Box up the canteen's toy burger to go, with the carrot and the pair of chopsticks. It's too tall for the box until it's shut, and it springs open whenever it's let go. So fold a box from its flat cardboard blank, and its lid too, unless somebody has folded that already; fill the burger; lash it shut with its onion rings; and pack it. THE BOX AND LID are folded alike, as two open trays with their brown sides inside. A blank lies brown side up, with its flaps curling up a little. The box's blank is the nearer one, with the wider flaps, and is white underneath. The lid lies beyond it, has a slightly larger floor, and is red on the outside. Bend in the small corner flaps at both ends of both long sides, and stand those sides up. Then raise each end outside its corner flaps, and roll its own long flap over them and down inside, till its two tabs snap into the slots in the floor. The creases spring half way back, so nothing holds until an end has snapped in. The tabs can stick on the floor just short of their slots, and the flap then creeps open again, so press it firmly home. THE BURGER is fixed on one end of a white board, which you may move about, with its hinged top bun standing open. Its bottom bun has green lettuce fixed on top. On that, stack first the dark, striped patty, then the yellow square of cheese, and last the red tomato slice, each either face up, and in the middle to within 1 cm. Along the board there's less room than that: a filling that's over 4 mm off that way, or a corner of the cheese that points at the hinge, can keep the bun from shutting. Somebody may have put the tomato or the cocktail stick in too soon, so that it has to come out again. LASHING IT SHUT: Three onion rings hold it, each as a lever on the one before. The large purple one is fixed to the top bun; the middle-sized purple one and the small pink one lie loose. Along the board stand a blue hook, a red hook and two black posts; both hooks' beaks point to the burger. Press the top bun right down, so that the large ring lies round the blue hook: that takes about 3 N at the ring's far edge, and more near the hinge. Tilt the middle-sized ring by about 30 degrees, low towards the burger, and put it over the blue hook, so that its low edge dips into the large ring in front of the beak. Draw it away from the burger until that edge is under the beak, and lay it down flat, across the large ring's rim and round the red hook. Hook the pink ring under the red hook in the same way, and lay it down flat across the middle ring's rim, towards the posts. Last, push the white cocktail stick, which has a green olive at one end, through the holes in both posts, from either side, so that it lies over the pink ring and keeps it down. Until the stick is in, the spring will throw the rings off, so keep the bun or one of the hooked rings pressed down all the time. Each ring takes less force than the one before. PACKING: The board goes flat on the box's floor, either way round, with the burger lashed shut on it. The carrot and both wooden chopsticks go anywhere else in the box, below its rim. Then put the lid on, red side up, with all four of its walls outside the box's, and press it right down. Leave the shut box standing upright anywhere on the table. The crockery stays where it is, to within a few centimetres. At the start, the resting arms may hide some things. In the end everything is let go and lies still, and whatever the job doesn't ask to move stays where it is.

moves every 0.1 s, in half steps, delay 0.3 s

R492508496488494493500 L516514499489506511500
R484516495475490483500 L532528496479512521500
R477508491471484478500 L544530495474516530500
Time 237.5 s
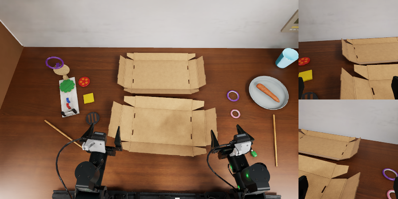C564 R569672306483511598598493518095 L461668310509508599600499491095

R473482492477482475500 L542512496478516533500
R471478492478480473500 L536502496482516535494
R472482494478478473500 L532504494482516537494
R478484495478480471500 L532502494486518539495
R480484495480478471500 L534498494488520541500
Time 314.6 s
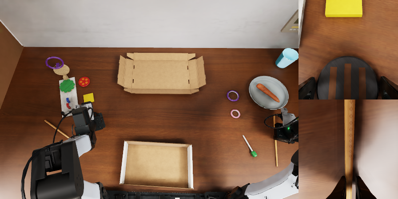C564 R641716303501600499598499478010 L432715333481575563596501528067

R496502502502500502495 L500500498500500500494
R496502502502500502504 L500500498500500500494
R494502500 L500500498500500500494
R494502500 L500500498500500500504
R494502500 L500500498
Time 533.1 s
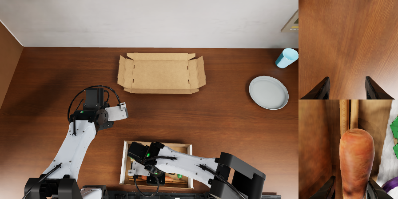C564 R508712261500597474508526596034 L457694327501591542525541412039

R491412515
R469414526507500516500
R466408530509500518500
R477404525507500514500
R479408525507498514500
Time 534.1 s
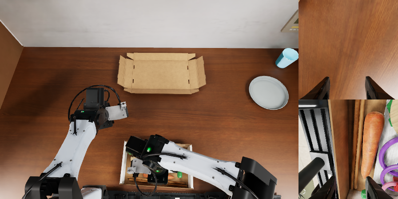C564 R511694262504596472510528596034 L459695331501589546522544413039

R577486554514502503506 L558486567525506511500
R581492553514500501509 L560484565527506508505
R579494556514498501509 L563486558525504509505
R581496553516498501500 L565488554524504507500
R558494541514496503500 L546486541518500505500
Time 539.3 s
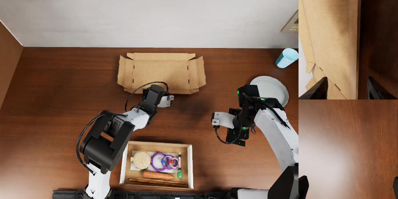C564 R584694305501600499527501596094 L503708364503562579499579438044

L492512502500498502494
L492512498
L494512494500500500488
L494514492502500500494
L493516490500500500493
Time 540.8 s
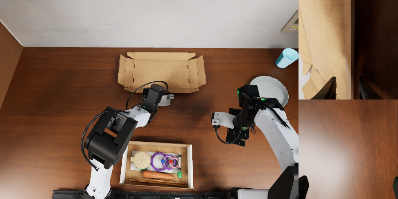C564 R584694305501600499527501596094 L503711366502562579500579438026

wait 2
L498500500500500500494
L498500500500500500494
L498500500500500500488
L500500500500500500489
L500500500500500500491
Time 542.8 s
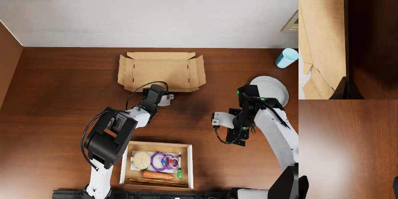C564 R584694305501600499527501596094 L503711366502561579500579439003

L504500436470512500500
L506500422464516500500
L508502433470516498500
L514502433468518498500
L513502419462520498500
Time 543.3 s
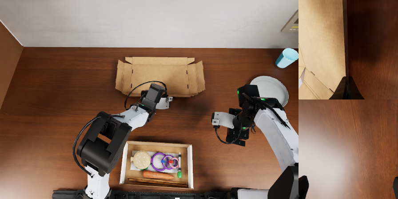C564 R584694305501600499527501596094 L500710357500574567498567426003

L516502431468518496500
L520504431470518496500
L523506419466520496500
L523506417466520496500
L529506410464522496500
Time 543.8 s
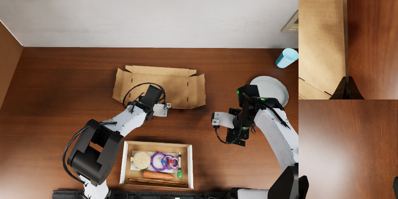C564 R584694305501600499527501596094 L498710343501587548493548413003

L528508402462522496500
L531508408464522496500
R470502498 L531508412466520494500
R440506497 L529508412466520494500
R422508496 L529508408464520494500
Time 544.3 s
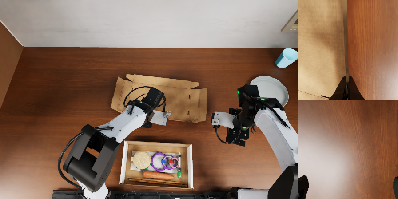C564 R584694305501600499527501596094 L497709329499595530486530405003

R435508492 L528508424470518494500
R445510489498508502500 L527508448480514493500
R449512489498508502500 L526508466487512491500
R451514487496506500500 L526508472489512491500
R457514484494504500500 L524508473489512491500
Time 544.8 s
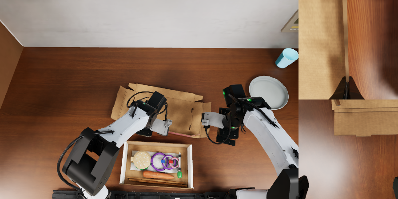C564 R574694306501600501525499597094 L498709316498599513480512403003

R465512486496504500500 L524508473489512491500
R471510490 L524508473489512491500
R473508490 L524508473489510491500
R475508487 L524508473489510491500
R475508489 L524508473489510491500
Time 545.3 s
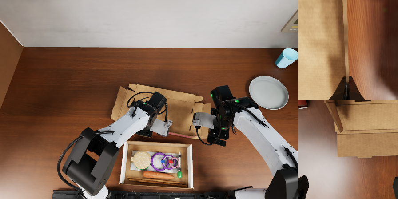C564 R566695306501600501526499597094 L498709316498599512480512403003

R477508491 L524508473489510491500
R481508491 L524508473489510491500
R486504493 L524508473489510491500
R490504493 L521508477492510492500
R492504492 L519508481492508492500
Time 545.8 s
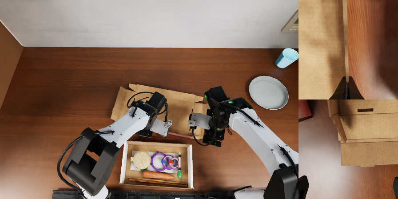C564 R563696305501600500526499596094 L498709315498599512480512403003

R492504494 L517508481492508492500
R492504494 L517508481492508492500
R494504494 L517508481492508492500
R498502494 L517508481492508492500
R500502496 L517508481492508492500
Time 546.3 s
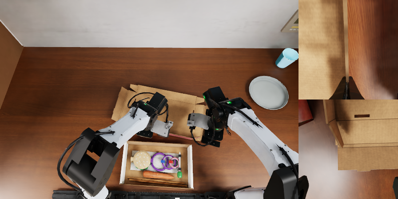C564 R562696305501600500527499596094 L498709315499599511479511403003

R500502496 L517508481492508492500
R500502496 L517508481492508492500
R500502496 L517508481492508492500
R500502496 L517508481492508492500
R500502496 L517508481492508492500
R500502496 L517508481492508492500
R500502496 L517508481492508492500
R500502496 L517508481492508492500
R492530504 L509506489496504496500
R485558513498496500500 L502504500500500500500
R488556509496496500500 L500504500
R488560505494496498500 L502504500
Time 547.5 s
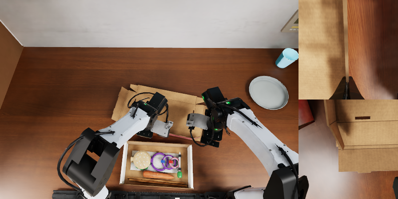C564 R561696305501600501527499596094 L498709315499599511479511403003

R485564515498494500500 L502504500
R486554509496494500500 L502504500
R495532516494496498500 L502504500
R496508540 L502504500
R485498561 L502504500
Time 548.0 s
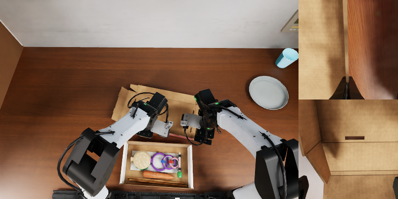C564 R558708309501600501524499597094 L498709315499599511479511403003

R476488571506498504500 L502504500
R498472574506498504500 L500504500
R519458583506498504500 L500504498
R528454577506498504500 L500504498
R535464578502498504500 L500504498
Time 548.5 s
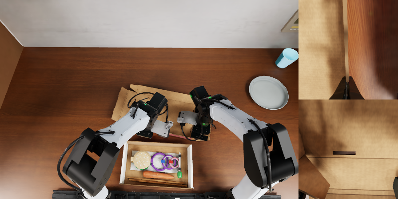C564 R556712315503600497524503597094 L498709315499599511479511403003

R531474578496496504500 L500504496
R527482591494496504500 L500504498
R528486597492496506500 L500504496
R523488587494496506500 L500504496
R518496569494496508500 L500504496
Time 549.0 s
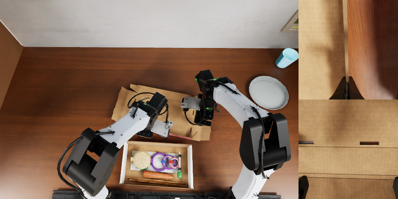C564 R561706330502600494524505597094 L498709315499599511479511403003

R513500551494496506500 L500504496
R508522534486496509500 L500504496
R507542520480498509500 L500504496
R499528490490498509500 L500504496
R494502468506498504500 L500504496
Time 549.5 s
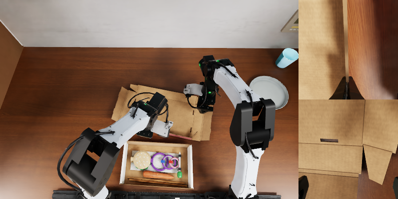C564 R563707341500599487524513596094 L498709315499599511479511403003

R485472453516498501500 L500504496
R479450445520500499500 L500504496
R500432464522498501500 L500504498
R527424474520498501500 L500504498
R546442501517494517500 L500504498
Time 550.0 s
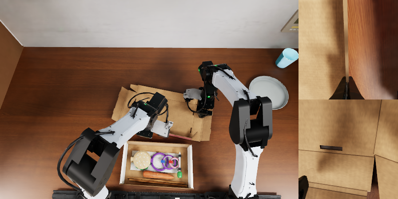C564 R563712336499599486524513596094 L498709315499599511478511403003

R551460521518488531500 L500504498
R554478533514482543500 L500504498
R544482532515476549500 L500504498
R532484536517472553500 L500504498
R527486545517472555500 L500504498
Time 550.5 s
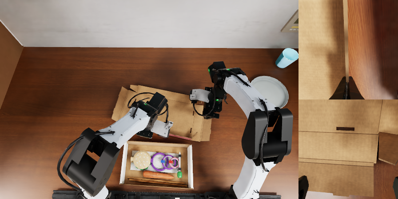C564 R569704334489599494521508597094 L498709315499599511478511403003

R525492549519472557500 L500504498
R523494547519472557500 L500504498
R508514538518478543500 L500504498
R496532534518484529500 L500504498
R479542525515488515500 L500504498
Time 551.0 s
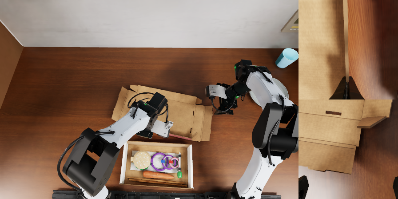C564 R576705340462592496509508599094 L498709315499599511478511403003

R471548520511488509500 L500504498
R450536509504482508500 L500504498
R440526503500476508500 L500504498
R442514507502476506500 L500504498
R463502514506482506500 L500504498
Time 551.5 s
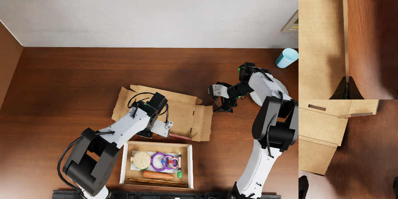C564 R576712345450587500500500600094 L498709315499599511478511403003

R469494516506484506500 L500504498
R471494514504486506500 L500504498
R471492516504486506500 L500504498
R471492514504486504500 L500504498
R475494515504488504500 L500504498
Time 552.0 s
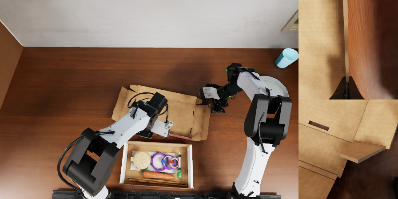C564 R567716345450586493488501599094 L498709315499599511478511403003

R477494515504488504500 L500504498
R479494513504488504500 L500504498
R479494513504488504500 L500504498
R483494513504492504500 L500504498
R487496511504494504500 L500504498
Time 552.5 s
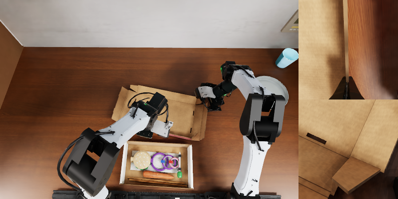C564 R562716346450586489481501598094 L498709315499599511478511403003

R491496511504496504500 L500504498
R491496511502496504500 L500504498
R491496511502496504500 L500504498
R491496511504496504500 L500504498
R492494508504498504500 L500504498
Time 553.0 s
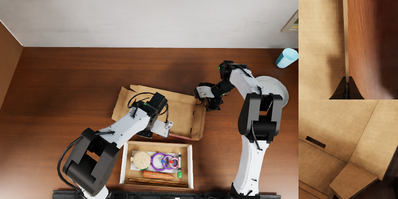C564 R561716346450586488479501598094 L498709315499599511478511403003

R494494506 L500504498
R494494506 L500504498
R496494504 L500504498
R498496502 L500504498
L500504498
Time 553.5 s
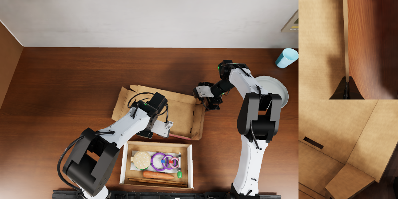C564 R561716347450586488477500597094 L498709315499599511478511403003

L500504498
R495498484500496500500 L500504498
R490496465500492500500 L500504498
R485488451500488500500 L500504498
R485472445504486498500 L500504498
R487468451504494492500 L500504498
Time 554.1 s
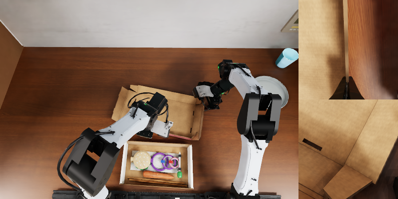C564 R560716347449585488477500597094 L498709315499599511478511403003

R490464459501504490500 L500504498
R489468457495508490500 L500504498
R487476455492510492500 L500504498
R488484465485510487494 L500504498
R489484475479510483494 L500504498
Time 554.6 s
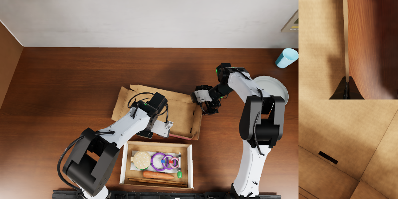C564 R557713342450586490474496596094 L498709315499599511478511403003

R489484479479506483490
R490488493481506483488 L500504498
R492498498479508481488
R494504498483508485489 L500504498
R496506496489506489493
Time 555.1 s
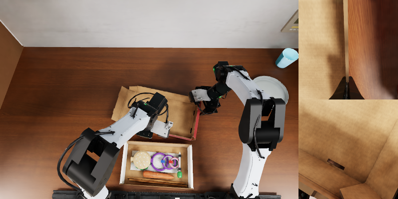C564 R556709339456589486478505597083 L498709314499599511478510403003

R498504492492504492500 L500504498
R497504490494502494500
R497504490494502496500 L500504498
R497504490494502496500 L500504498
R497504490494502496500
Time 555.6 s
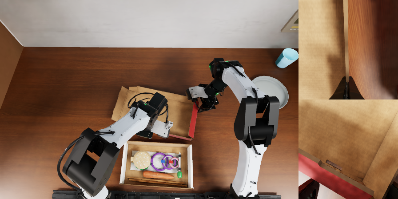C564 R555709340461590481481512597070 L498709314499599511478510403003

R497504490
R498504492 L500504498
R498504492 L500504498
R498504492 L500504498
R498504494 L500504498
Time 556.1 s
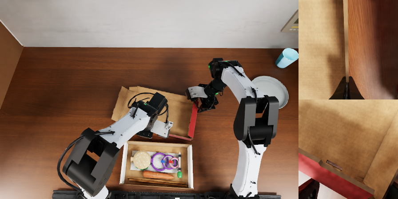C564 R555709340462591481483513598070 L498709314499599511478510403003

R498502496 L500504498
R498502496
R498502496
hold
L500504498
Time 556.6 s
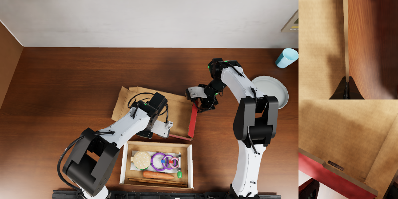C564 R555709339463590480483515597070 L498709314499599511478510403003

R498500492
R497498486
R497498486
R496490492492506496500 L500504498
R496480498483512489500 L500504498
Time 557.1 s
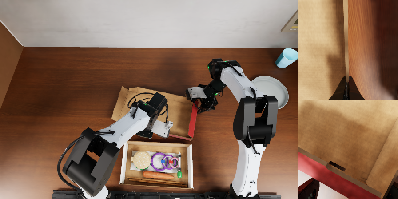C564 R555710338463590478483516597070 L498709314499599511478510403003

R492476502477518483494
R491482511475520481494
R495490510485516487500
R495496512496514494500 L500504500
R495494510500508498500 L500504502
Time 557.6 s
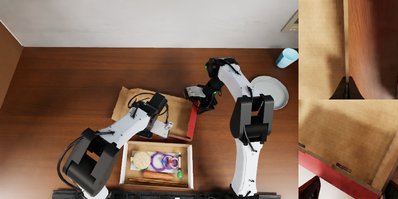C564 R555707336467589470488528595067 L498709314499599510477510403003

R495494510502506500500 L500504500
R495494510 L500504500
R495494510 L500504502
R494494508 L500504502
R494494508
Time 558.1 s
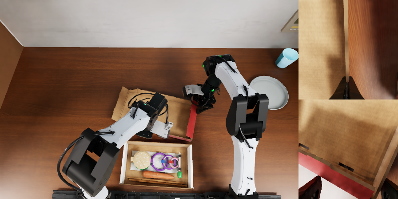C564 R555707336470589466494534594065 L498709314499599510476510403003

R496496508 L500504500
R496496508
R496496508 L500504502
R500496504 L500504502
R502496504 L500504500
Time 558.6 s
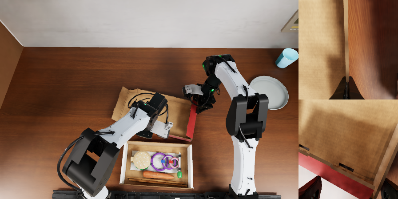C564 R554707336470589466496534594065 L498709314499599510476510403003

R502498504
R502498504 L500504502
L500504500
R502498502
R502498502 L500504500
L500504502
L500504500
L500504500
L500504502
R498498500498510494500 L500504502
R494498498497518490500 L500504500
R490498497495526484500 L500504500
R488500495493532478500
R491498490493524480500 L500504502
